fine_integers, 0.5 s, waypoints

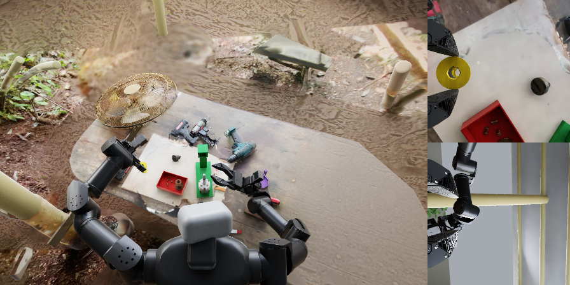R 435 -35 269, 10 82 56, 99 -8 -7, 52. L 553 356 90, 16 -23 -96, -77 -63 2, 52. Camera -123 -17 1357, 55 -2 -83, 0 -100 2
43451,-3507,26898,-8401,-6826,-14727,5204,55333,35601,8989,26968,-12714,3718,5242

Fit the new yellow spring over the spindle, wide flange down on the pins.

43445,-3495,26895,-8400,-6819,-14737,5237,49922,20288,20170,21353,-11981,8237,1196
